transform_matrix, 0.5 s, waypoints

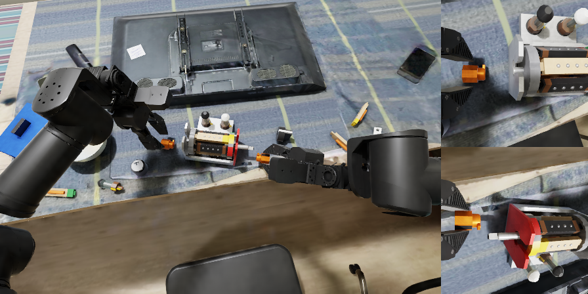R 390 -147 45, 47 31 -83, 88 -27 39, 29. L 505 152 53, -7 -22 -97, -95 33 0, 37. Camera 184 30 691, 38 -7 -92, -17 -98 0
right matrix: 0.103 0.877 0.469 0.390 0.909 -0.274 0.314 -0.147 0.404 0.394 -0.826 0.045; gripper: 0.029
left matrix: -0.319 -0.945 -0.072 0.505 -0.919 0.327 -0.222 0.152 0.233 -0.005 -0.972 0.053; gripper: 0.037

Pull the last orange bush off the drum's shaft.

right matrix: 0.273 0.949 0.155 0.392 0.851 -0.313 0.422 -0.149 0.449 0.016 -0.893 0.033; gripper: 0.000
left matrix: -0.320 -0.944 -0.073 0.506 -0.918 0.329 -0.222 0.152 0.234 -0.004 -0.972 0.053; gripper: 0.039
